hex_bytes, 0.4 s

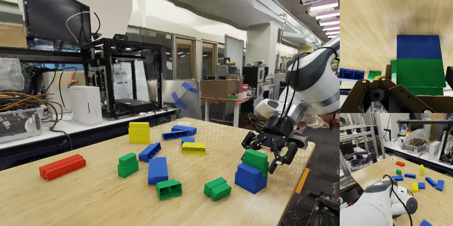R 248 268 495, -62 65 -44, 57 -1 -82, 78. Camera 324, 0 21 98, 100 1 0

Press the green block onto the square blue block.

78E80063180C7FC7F1000
